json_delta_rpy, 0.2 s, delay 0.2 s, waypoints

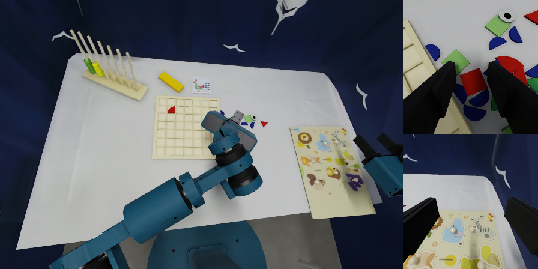R 378 -429 129, 93 -2 -37, -2 -100 -1, 72. L 491 -65 22, 45 -35 -82, -62 -78 0, 34. Camera 255 131 583, 35 -16 -92, -12 -99 12

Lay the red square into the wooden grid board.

{"right": {"position": {"x": 0.0, "y": 0.7, "z": -0.1}, "rotation": {"roll": 0.0, "pitch": 0.0, "yaw": -0.1}}, "left": {"position": {"x": -1.1, "y": 0.3, "z": -5.6}, "rotation": {"roll": 0.2, "pitch": 0.0, "yaw": 0.5}, "grip": 0.48}}
